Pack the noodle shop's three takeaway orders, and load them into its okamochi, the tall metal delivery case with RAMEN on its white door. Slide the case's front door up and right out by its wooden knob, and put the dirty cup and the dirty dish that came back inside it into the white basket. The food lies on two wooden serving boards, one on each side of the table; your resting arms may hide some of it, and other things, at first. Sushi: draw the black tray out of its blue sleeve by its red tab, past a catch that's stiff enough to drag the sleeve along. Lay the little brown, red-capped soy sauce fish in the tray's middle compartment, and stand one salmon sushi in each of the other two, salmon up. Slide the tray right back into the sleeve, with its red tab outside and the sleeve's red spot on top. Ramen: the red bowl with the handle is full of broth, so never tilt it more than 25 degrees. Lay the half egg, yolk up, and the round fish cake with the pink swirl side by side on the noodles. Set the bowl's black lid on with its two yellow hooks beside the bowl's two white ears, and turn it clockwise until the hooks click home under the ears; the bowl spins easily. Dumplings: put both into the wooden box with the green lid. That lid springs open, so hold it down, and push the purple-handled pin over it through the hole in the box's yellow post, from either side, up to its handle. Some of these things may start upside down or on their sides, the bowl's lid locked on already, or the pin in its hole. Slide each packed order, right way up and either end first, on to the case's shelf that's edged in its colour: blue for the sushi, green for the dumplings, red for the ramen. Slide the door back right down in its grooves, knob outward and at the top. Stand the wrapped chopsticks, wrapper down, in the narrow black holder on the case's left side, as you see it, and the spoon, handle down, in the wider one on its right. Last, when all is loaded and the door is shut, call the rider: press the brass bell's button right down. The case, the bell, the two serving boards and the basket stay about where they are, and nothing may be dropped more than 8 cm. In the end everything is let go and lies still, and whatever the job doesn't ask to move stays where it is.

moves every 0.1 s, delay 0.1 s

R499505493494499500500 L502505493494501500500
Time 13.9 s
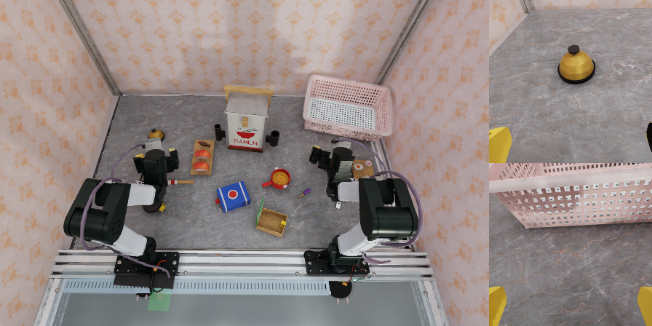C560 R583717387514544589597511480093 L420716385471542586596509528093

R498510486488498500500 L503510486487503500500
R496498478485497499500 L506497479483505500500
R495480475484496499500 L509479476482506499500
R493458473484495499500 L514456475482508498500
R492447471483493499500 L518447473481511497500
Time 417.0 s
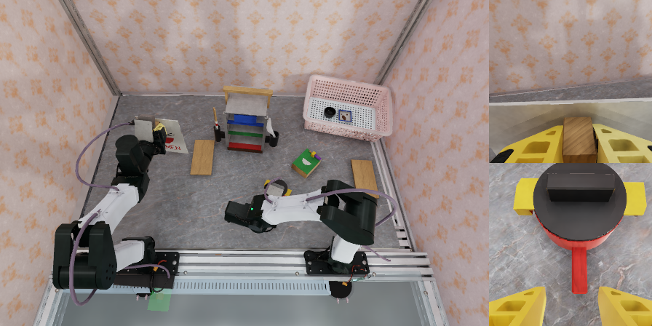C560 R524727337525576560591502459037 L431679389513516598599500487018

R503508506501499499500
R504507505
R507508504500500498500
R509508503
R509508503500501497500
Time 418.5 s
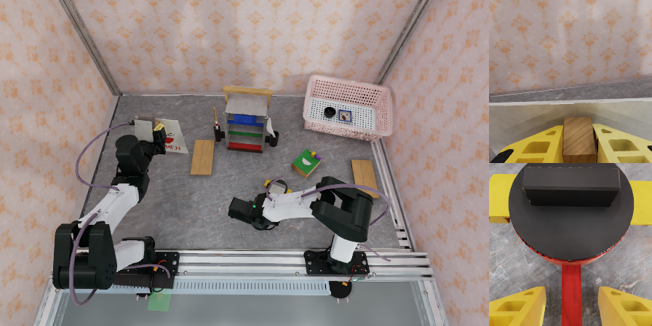C560 R526732339527576559591500459037 L430679389513516598599500487018

hold
R500499501501500500464
R500499501501500500464
R500499501501500500486
R500499500501500500490
R500499500501500500490
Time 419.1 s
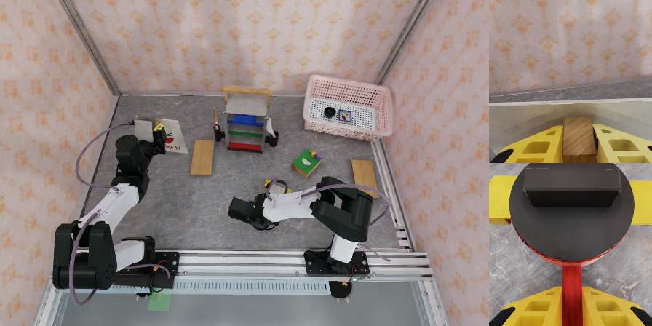C560 R527732339527576559591500459012 L430679389513516598599500487018

R500499500501500500490
R502494499500500499490
R505488498499500498490
R503478499499499498490
R501468499500498498490
R486468508500494500490
R472472518501490502490
R471480519500490501490
R468486524500489501490
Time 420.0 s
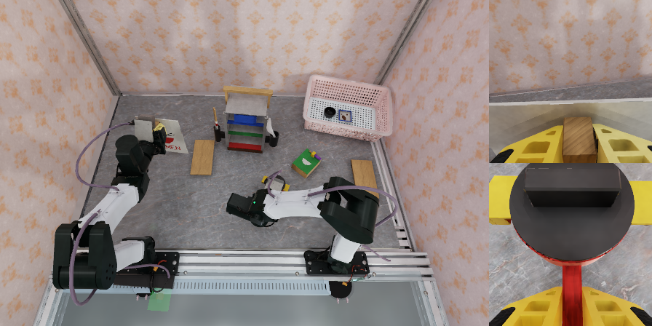C560 R523725342524576560594499465012 L430679389513516598599500487018

R462491527500488501490
R458494529500487502490
R454494530500487503490
R451493531500487503490
R450493530500487504490
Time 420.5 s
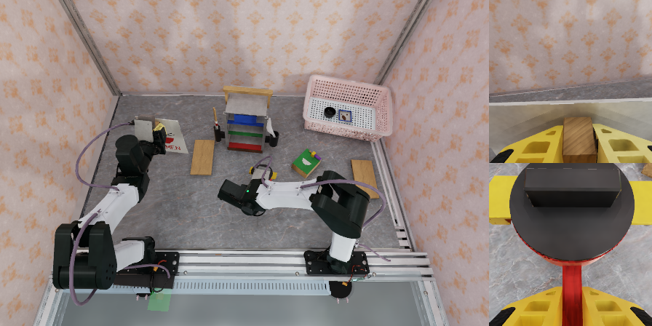C560 R513724352519576563597495477012 L430679389513516598599500487018

R453493532500488505490
R459494531500489505490
R463494530500491506490
R471494528501494506490
R477494525501496506490
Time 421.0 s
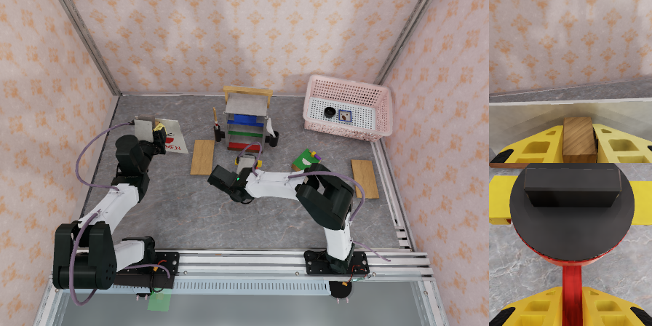C560 R503724362513576564599494487012 L430679389513516598599500487018

R481493523501497507490
R482493521501498507490
R482493519501498507490
R482492518501499508490
R482492517501499508490
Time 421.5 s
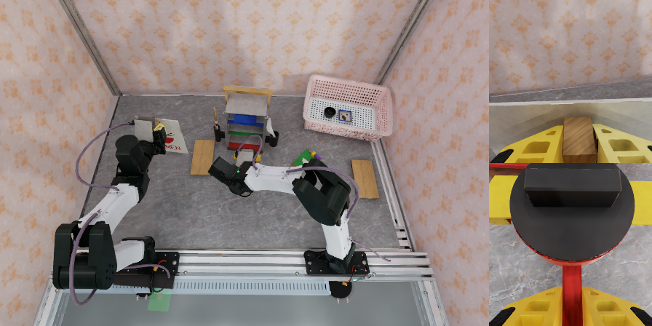C560 R503724367513576563599493488012 L430679389513516598599500487018

R483492517502499508490
R483493517502499508490
R482493514502499508490
R482493512502499508490
R481492511502499508490
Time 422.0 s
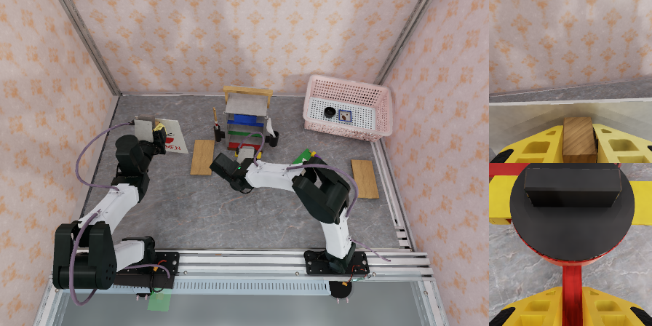C560 R504724369513576563599493487012 L430679389513516598599500487018

R481492510502499508490
R481492510502499508490
R481492510502499508490
R484493508501499507490
R490495505501499505490
R496499502
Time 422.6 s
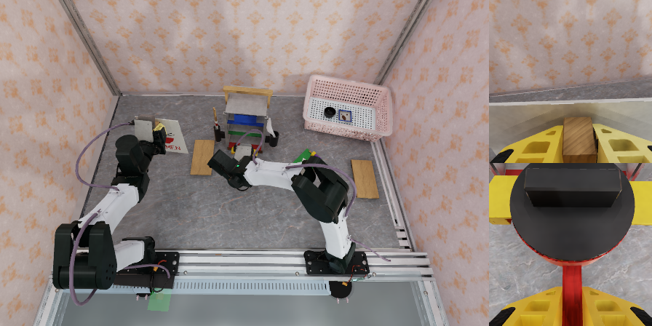C560 R499722372508576565599500488012 L430679389513516598599500487018

hold
hold
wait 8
R502501502
R502501505501500498490
R502501508
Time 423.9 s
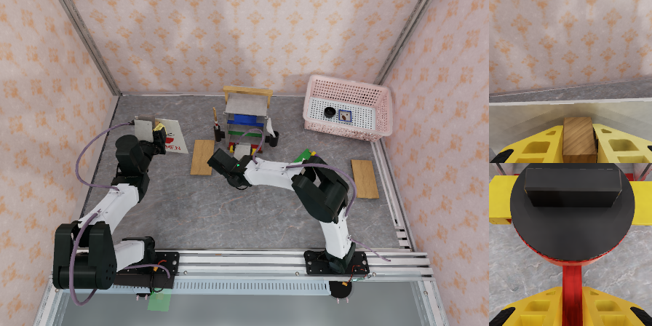C560 R499722373507576565599501488012 L430679389513516598599500487018

R502502509
R501500511
R499498512
R497497509
R495496510
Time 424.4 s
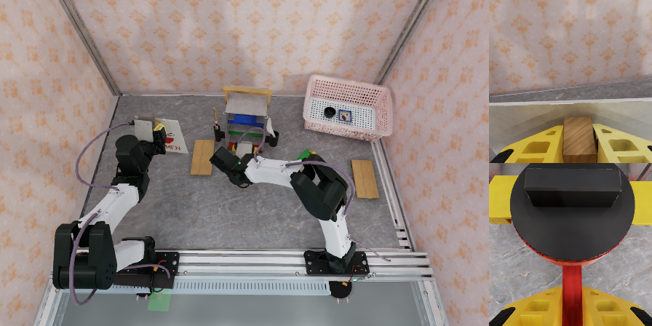C560 R501724375509576564599498488011 L430679389513516598599500487018

R494494511
R494493511
R494493509
R494494506
R493494505
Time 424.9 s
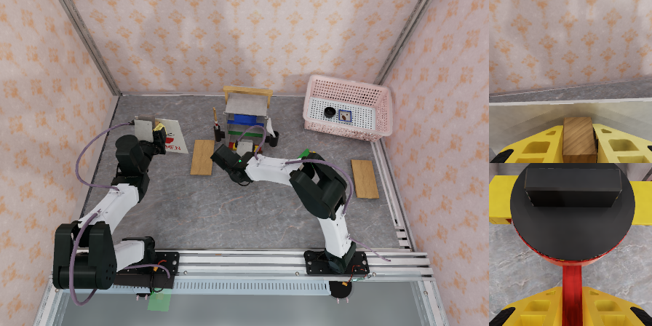C560 R502724377510576564599497488011 L430679389513516598599500487018

R493494505
R494494505
R496494505
R497494505
R498495504
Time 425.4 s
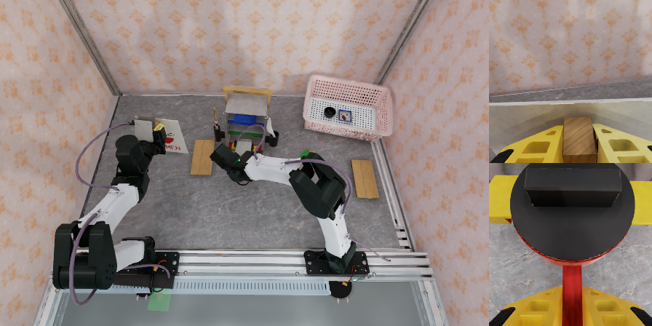C560 R500724377508577563599498489012 L430679389513516598599500487018

R499495504
R499495504503501501490
R499495504
R499495504
R499496504
R499495504
R499495504
R499496504
R499496504
R499496504
R499496504
R499496508
R498496512503499501490
R499496518503499501490
R500497524503499501490
R499497524503500502490
R501497526503501502490
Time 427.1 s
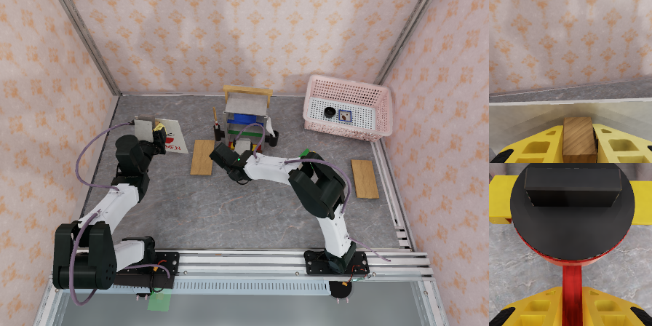C560 R499723380507575565600498491012 L430679389513516598599500487018

R505501522
R507516503494498496490
R506515502494498496490
R505515502494498497490
R506515504494498497490
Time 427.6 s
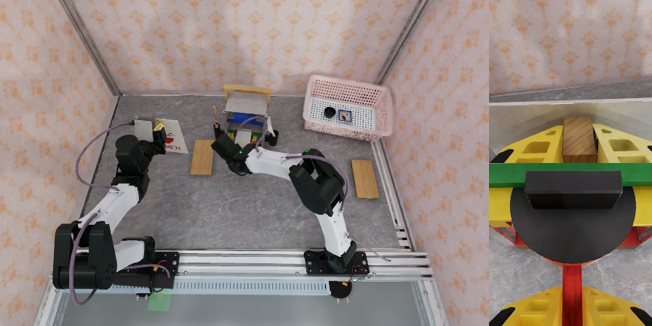C560 R499720387507572569599502488012 L430679389513516598599500487018

R507515506494498497490
R508515508494499498490
R508514507494498498490
R509514506494498498490
R509514504494498498490
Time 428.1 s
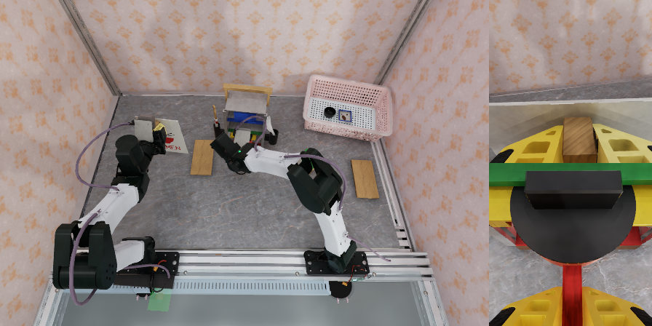C560 R499720388507571570599501488012 L430679389513516598599500487018

R509514504494499498490
R509514504494499498490
R508514504494499498490
R509514504494499498490
R509514503494499499490
R509514502493499499490
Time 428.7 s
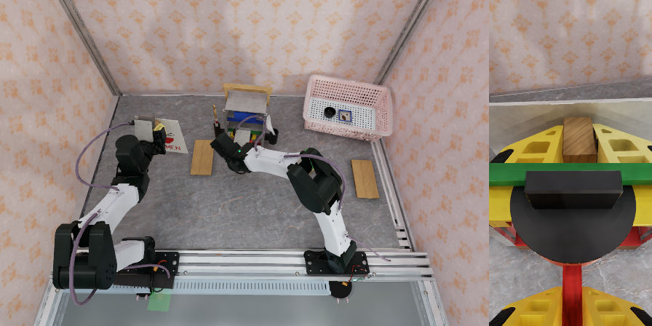C560 R499720389508571570599501488012 L430679389513516598599500487018

R509514502494499499490
R509514503494499499490
R509514502493499498490
R509514502494499499490
R509514503494499499490
R509514503494499499516
R509514502494499499516
R509514502493499498513
R506522487490496495500
R500526477488494494500
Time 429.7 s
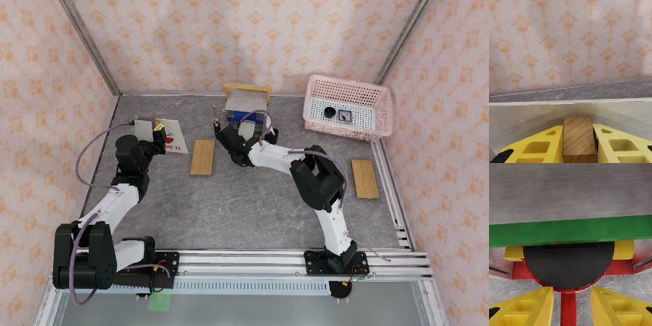C560 R502717396508568573599505484026 L430679389513516598599500487018

R498525476488495495500
R497518481495496496500
R497508488503498496500
R499500494513500497500
R500490503521502499500
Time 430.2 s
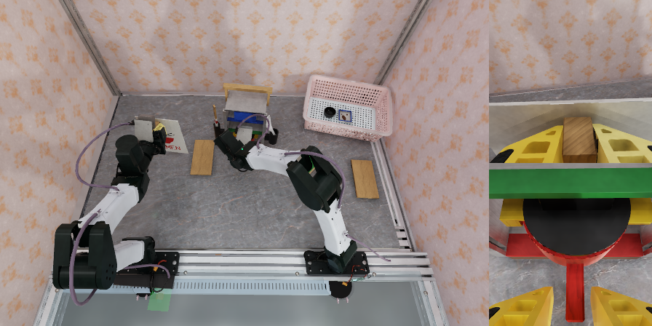C560 R500723391507570571599501489026 L430679389513516598599500487018

R502484506526503499500
R501477508529504501500
R500472509531504502500
R499469508532504503500
R500472506531504502500
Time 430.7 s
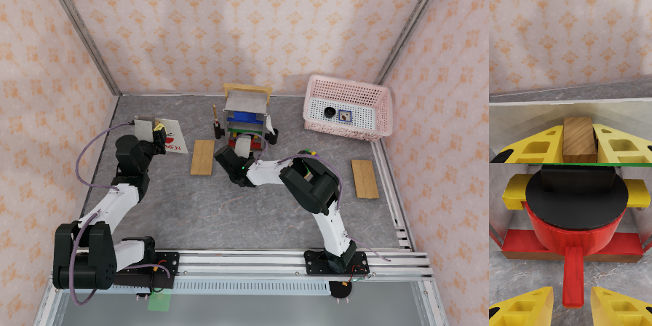C560 R501724390508549587600499491026 L430679389513516598599500487018

R502477504530505501500
R504485502522504501500
R505489501516504501500
R505488501511504501500
R504490500509503501500
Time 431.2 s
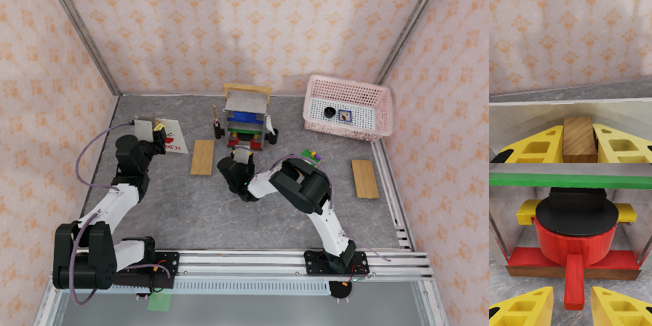C560 R500723391510529595600499490026 L430679389513516598599500487018

R505497498506503500500
R505499497504502500500
R505498497504502500500
R504496497503502501500
R504495498503503501500
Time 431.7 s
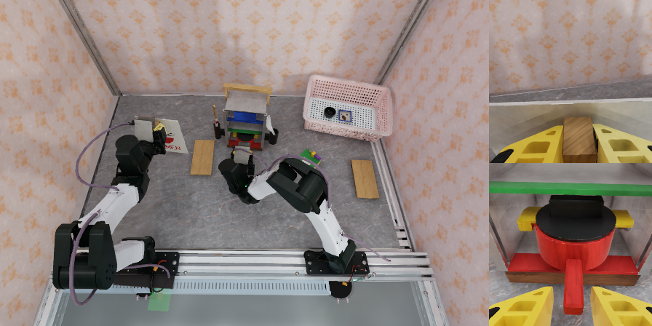C560 R501723391510525596599499490026 L430679389513516598599500487018

R504496498502503501500
R504496498502502501500
R503497498
R502497498
R501497499
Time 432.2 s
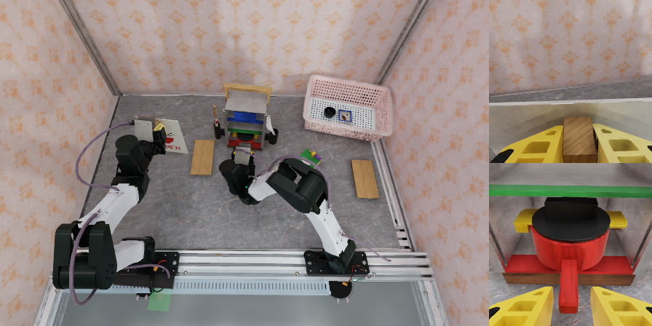C560 R502723390512524596599499488026 L430679389513516598599500487018

R500497500
R500498500
R500498500
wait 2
R500498501
R500498501
R500498501
R500498501
R500498501500500501474
R499498500500500501474
